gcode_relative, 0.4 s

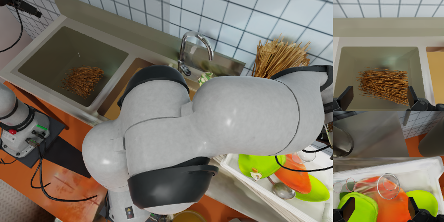R 369 -785 565, 17 -1 -99, -27 -96 -3, 90. L 348 360 651, 48 -2 -88, -1 -100 2, 90. Camera -29 -447 1208, 39 21 -90, 47 -88 0

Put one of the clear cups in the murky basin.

T1 G91 G1 X-1.7 Y-5.2 Z-25.5
